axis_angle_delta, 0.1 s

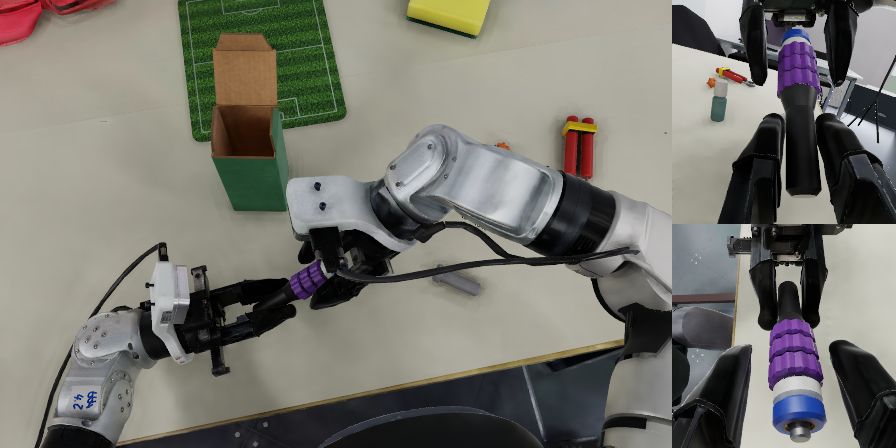R 254 18 124, -20 68 -70, 97 3 -24, 45. L 248 56 100, 6 -99 13, -97 -3 24, 16. Camera 103 28 672, 34 -7 -94, -20 -98 0

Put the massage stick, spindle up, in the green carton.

right position: 0.2 0.0 0.2; rotation: 0.24 -0.72 -0.65 0.5; gripper: 4.1
left rotation: 0.25 0.92 0.31 0.1; gripper: 0.0
